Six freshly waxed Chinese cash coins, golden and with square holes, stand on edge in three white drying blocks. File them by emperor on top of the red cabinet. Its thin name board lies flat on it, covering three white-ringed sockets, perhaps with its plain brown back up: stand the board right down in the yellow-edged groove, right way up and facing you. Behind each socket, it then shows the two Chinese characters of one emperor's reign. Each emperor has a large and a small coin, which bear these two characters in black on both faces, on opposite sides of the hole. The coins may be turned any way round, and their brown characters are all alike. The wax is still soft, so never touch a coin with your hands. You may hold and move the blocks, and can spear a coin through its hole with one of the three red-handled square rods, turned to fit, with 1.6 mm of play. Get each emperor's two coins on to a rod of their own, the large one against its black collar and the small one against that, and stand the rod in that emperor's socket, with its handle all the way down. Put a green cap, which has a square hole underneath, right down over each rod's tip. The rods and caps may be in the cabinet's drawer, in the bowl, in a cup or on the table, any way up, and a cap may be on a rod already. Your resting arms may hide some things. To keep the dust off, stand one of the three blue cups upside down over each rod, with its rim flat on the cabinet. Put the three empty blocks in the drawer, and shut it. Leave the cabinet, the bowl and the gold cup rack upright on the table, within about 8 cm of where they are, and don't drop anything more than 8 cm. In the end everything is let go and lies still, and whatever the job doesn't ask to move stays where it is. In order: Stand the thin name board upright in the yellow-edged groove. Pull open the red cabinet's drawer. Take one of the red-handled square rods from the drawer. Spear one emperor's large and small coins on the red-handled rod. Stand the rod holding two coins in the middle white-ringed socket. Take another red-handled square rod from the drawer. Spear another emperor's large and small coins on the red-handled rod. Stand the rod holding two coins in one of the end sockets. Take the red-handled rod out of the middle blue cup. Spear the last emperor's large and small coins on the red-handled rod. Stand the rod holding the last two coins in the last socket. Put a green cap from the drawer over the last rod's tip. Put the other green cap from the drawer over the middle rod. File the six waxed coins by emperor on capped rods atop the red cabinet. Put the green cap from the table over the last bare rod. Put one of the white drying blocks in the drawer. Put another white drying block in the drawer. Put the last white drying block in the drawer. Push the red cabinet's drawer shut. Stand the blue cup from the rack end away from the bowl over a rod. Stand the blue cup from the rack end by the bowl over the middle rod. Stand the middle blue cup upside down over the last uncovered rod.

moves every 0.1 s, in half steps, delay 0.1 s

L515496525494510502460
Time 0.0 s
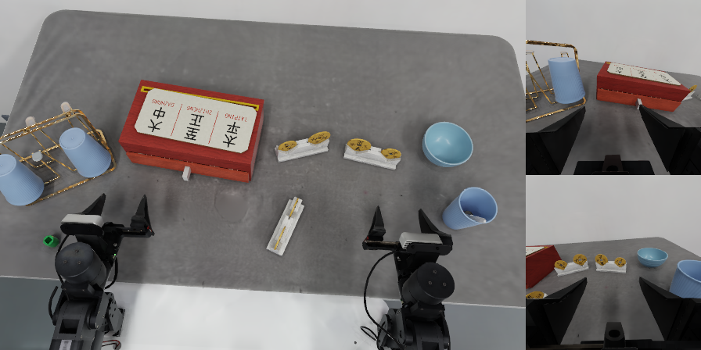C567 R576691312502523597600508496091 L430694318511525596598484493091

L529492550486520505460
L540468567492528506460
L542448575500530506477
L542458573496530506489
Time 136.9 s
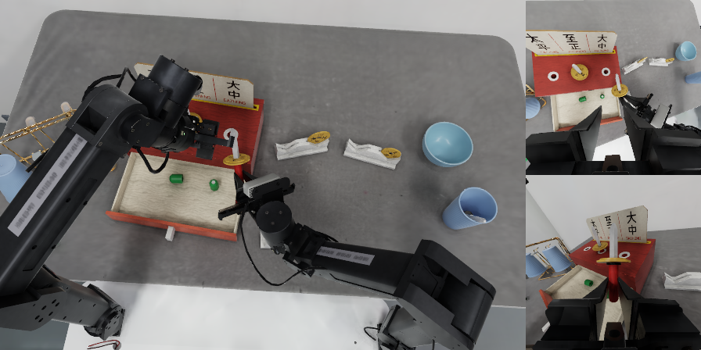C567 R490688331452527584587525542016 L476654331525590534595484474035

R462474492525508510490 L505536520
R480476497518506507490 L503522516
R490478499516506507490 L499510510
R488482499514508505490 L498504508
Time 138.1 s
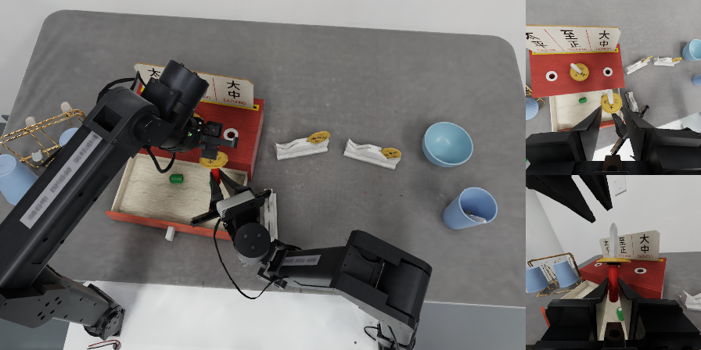C567 R478683328455503589588520544016 L477659333523591534596485475035

R504496500
R504498500
R504498500
R504498500
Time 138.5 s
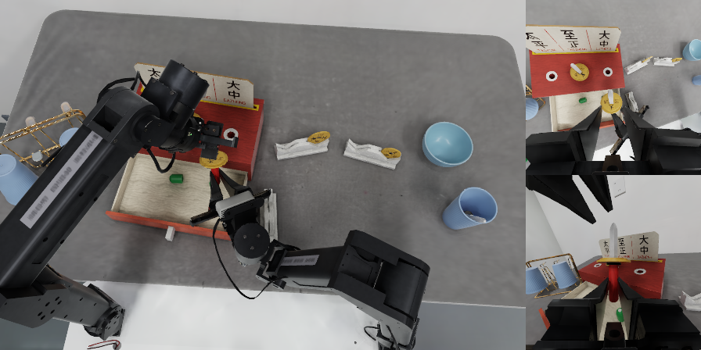C567 R478683329456503590588520543016 L477659333523591535596485475035

hold
hold
hold
hold
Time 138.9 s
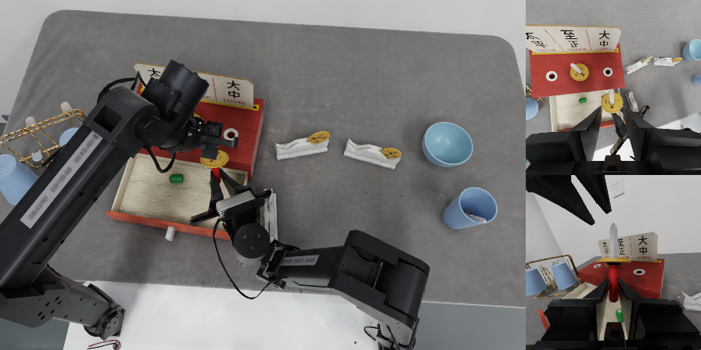C567 R479683329456503590588520542016 L477659333523591535596485475035

hold
L503514510498498498500
L505526518496498498500
L505528520
L505514510
L506510506498500498500
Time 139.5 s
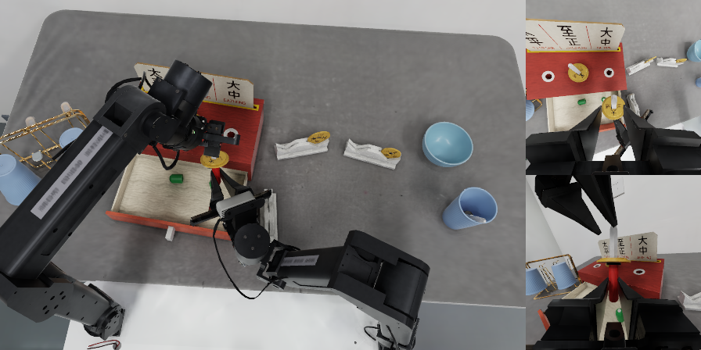C567 R479683329456503590588520542016 L477663336523592533596485477035

L508514504
L508518504
L506514504
L506512504
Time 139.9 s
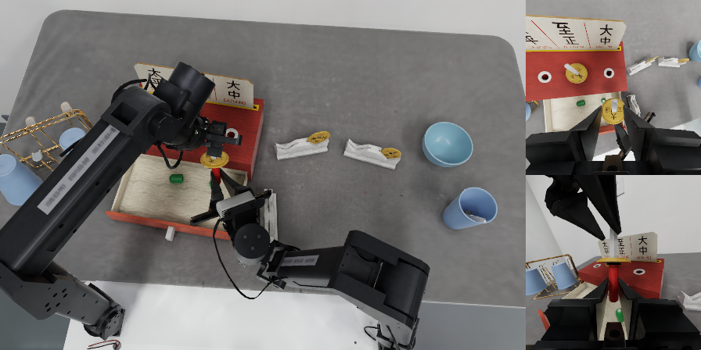C567 R479683329456503590588520542016 L478666337522592533596485477035

L506506502
L506506504
L506508504
L504506502500502498464
